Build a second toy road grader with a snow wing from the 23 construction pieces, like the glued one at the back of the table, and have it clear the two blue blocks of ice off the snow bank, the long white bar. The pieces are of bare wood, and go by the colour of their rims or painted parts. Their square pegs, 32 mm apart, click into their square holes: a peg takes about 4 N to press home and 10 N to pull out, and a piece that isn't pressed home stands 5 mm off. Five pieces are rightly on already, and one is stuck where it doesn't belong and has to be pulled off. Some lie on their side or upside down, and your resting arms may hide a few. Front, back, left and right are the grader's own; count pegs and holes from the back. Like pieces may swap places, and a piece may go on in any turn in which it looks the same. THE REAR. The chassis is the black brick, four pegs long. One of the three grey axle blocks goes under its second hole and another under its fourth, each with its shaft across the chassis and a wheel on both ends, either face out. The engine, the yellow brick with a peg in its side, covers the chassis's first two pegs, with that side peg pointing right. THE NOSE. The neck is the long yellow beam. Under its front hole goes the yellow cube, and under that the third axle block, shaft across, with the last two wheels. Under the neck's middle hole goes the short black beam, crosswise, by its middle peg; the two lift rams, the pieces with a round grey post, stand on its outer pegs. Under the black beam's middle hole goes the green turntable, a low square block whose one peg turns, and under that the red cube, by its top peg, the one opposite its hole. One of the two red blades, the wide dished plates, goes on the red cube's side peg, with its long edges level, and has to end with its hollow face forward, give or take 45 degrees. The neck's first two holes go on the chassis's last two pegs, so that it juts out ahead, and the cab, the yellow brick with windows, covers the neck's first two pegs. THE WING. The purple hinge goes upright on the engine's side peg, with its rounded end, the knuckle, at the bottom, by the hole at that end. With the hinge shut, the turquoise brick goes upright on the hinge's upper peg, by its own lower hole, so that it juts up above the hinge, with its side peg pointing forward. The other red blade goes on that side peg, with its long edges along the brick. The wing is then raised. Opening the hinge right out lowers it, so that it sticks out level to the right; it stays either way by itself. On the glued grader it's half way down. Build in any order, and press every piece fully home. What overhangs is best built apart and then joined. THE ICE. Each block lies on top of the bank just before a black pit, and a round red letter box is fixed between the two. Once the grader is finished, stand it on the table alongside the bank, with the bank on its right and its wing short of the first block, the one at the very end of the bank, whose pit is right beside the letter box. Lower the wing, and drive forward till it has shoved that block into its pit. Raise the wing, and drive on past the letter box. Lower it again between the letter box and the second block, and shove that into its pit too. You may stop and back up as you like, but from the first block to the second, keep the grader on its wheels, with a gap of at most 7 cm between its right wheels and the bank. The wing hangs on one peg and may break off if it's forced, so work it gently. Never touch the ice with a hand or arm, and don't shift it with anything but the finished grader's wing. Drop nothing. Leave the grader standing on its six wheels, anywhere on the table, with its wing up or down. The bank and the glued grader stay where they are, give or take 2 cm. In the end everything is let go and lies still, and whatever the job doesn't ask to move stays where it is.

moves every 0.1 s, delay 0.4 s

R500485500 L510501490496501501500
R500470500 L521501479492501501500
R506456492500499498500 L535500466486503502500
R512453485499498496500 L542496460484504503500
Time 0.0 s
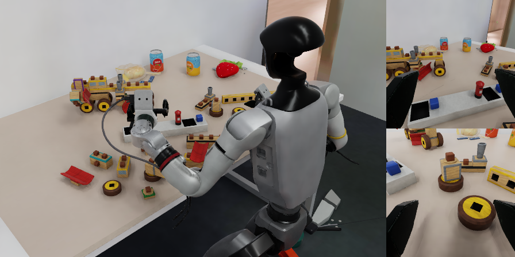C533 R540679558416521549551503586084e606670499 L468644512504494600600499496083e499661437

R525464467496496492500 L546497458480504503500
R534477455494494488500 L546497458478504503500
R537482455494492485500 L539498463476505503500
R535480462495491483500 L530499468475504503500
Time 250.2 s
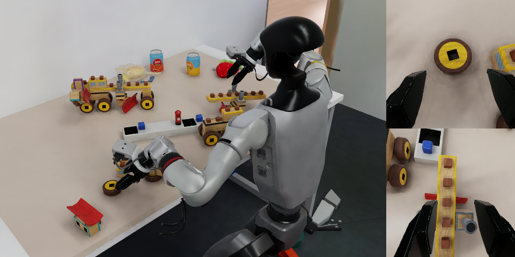C533 R531657565439579487468490594041e591626538 L448681462432572514519500598066e500647415

R500502501
hold
hold
hold
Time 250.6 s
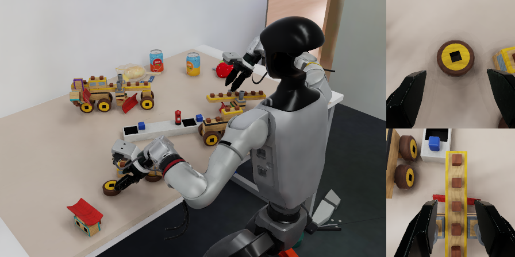C533 R530662563443580482468499595041e587627538 L448681461431571513519500598066e501649416

hold
hold
hold
hold
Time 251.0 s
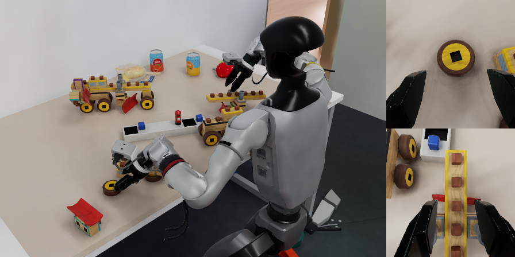C533 R530662563443580482468499595041e587627538 L448681461431571513519500598066e501649416

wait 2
R494508499500500500506 L493507501
R488517497500500500506 L485515503
R487521497 L483519503
R489520498 L484519501
R492515499 L488515500e498508510
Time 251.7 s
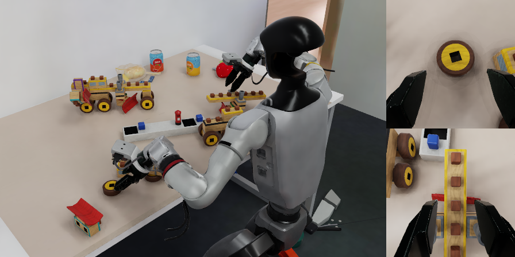C533 R530663563444581483468498595042e587628538 L447681461431571513518500598066e501650416

R494512500 L491512500e499508509
R497507500 L496507499
R499504500 L497502499
R501502500
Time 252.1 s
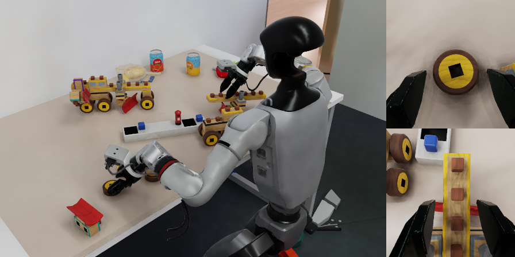C533 R525669562444581482468499595046e584630538 L442686463431571513518499598066e499651420

R501502500
R501502500
R501502500
R501502500
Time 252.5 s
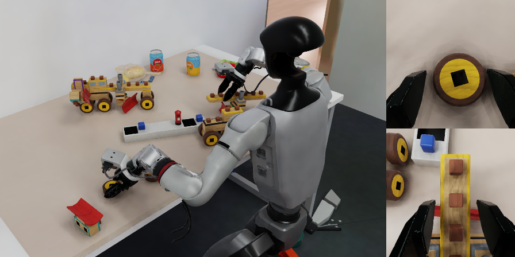C533 R524671562443581483469498595046e582631538 L440688462431571512518500598066e499653421

hold
hold
hold
hold
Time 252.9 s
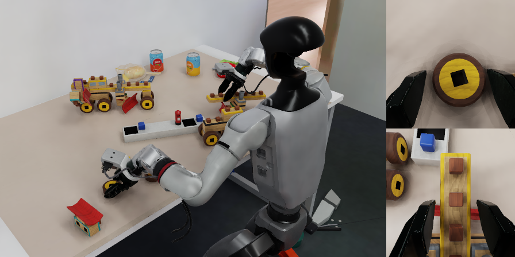C533 R524671562444581483469498595046e583631538 L440689463431572513518500598066e499653421

R500500500500501500471 L500499500500500500471
R500500500500501500471 L500499500500500500471
R500500499500501500483 L500499500500500500483
R500500500500500500487 L500499500500500500487
R500499500500500500487 L500499500500500500487
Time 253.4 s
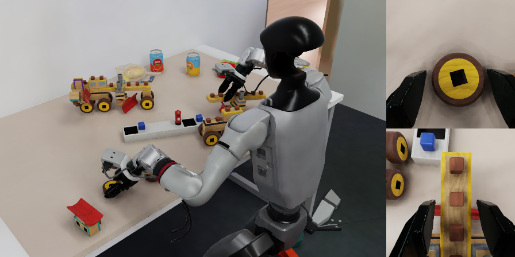C533 R524671562444581483469498595041e583632538 L440689463431572513518500598061e499653422

R500499500500500500487 L500499500500500500487
hold
hold
hold
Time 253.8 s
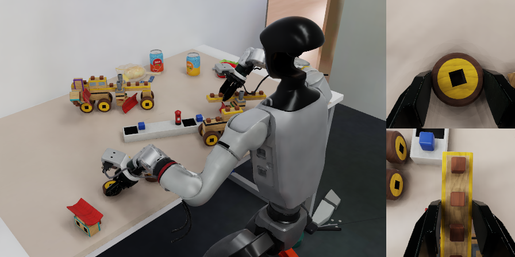C533 R524672562444581484469498595031e583632538 L440689463431572513518500598052e499653421

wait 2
L500489500
L501478500
L499464506500506499490
L497457512501512499490
L492458522500524499490
L490466530500533497490e482468513
L491479531499539497490e483468515
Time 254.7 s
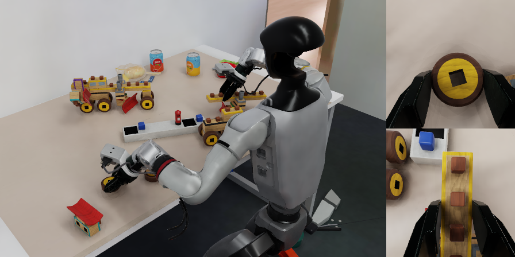C533 R524672562444581484469498595031e583632538 L440683463431571512519502598052e498650421

L493493526496541497490
L500503521494542498490
L506507519494543499490
L517511514495543500490
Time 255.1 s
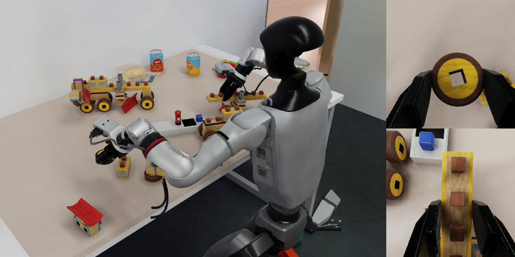C533 R524672562444581484469498595031e583632538 L436666473437569537550499587052e491639424

L524510511495544501490
L535508509496544501490
L542505508498544501490
L552506505498543500490
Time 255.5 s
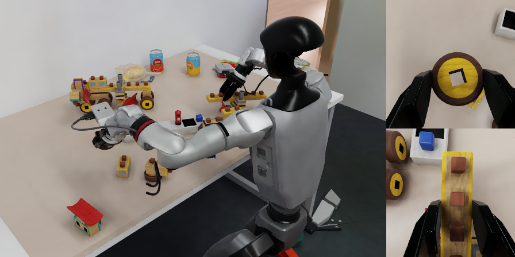C533 R524672562444581484469498595031e583632538 L438663484465570563587499550052e488630429

L556503503499541501490
L558502501500539501490
L557500500501536500490
L550498500501530500490
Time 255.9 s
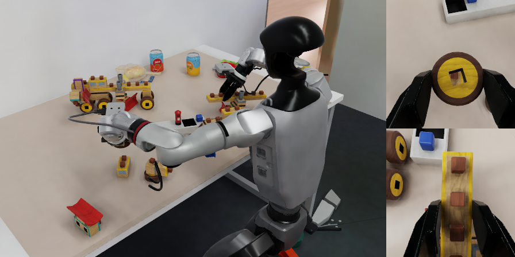C533 R524671562444581484469498595031e583632538 L450665488502571570600499499052e487630430

L543496500501525500490
L526502501502515499490
L513509501501508499490
L503508501e499500501
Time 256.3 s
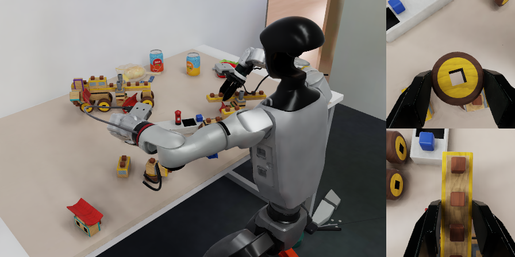C533 R524671562444581484469498595031e583632538 L470666488532572561589499455052e488629428

L500505500e500497501
L499502500
hold
L499499501
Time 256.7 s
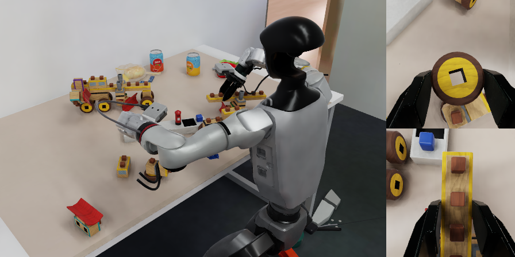C533 R524671562444581484469498595031e583632538 L479667488544571555579499439052e488629427

L498498501
L498498501
hold
hold
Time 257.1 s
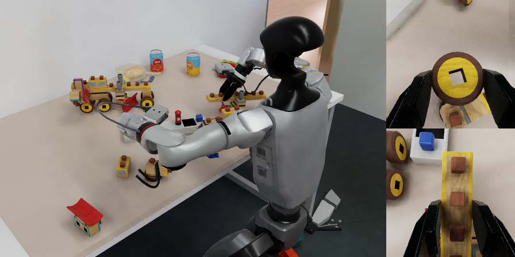C533 R524671562444581484469498595031e583632538 L480668488544572554578499438052e488629427

hold
L493502491500495500490
L485504482500491500490
L481504479501489500490
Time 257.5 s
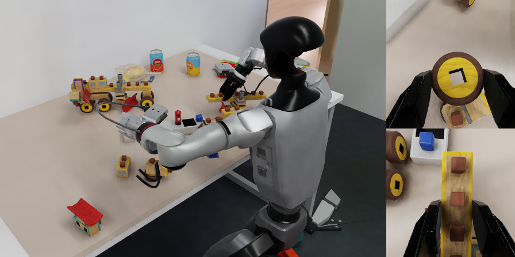C533 R524671562444581484469498595031e583632538 L479668488544572555579499438052e488628427

L482501483502490501490
L486501487502492501490
L490500491501494501490
L494501496501497500490
L497502498
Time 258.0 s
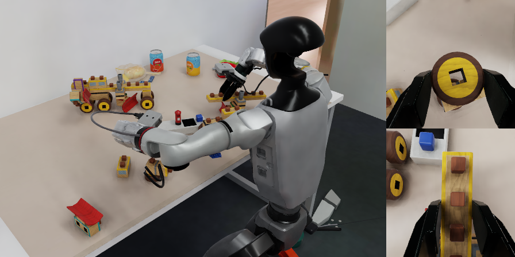C533 R524671562444581484469498595031e583632538 L475670482538572558584498446052e490627424

L499504499
L499505499
L500504498
L499504498
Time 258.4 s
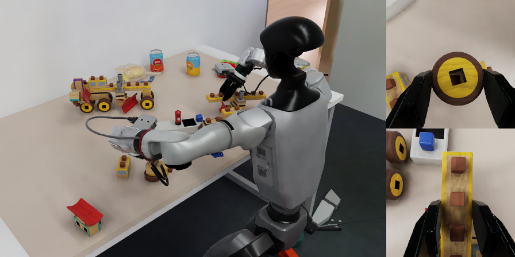C533 R524671562444581484469498595031e583632538 L472670479534571561588499452052e491625423

L499503497
L499503498
L500502498
L500502498
